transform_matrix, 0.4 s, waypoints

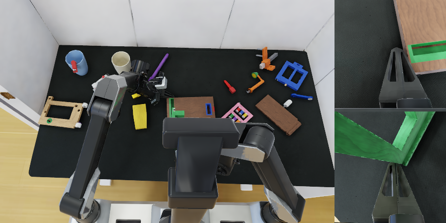R 222 22 27, 45 58 -68, 44 -81 -39, 0. L 443 37 16, -7 -87 -49, -100 9 -1, 0. Camera -30 40 968, 39 1 -92, 1 -100 -1
right matrix: 0.779 0.436 0.450 0.222 0.120 -0.809 0.576 0.022 0.615 -0.395 -0.683 0.027; gripper: 0.000
left matrix: -0.053 -0.996 -0.072 0.443 -0.483 0.089 -0.871 0.037 0.874 -0.011 -0.486 0.016; gripper: 0.000

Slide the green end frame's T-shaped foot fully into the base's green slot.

right matrix: 0.764 0.415 0.495 0.248 0.084 -0.823 0.562 0.020 0.640 -0.387 -0.663 0.033
left matrix: -0.039 -0.996 -0.086 0.441 -0.482 0.094 -0.871 0.037 0.875 0.007 -0.484 0.015
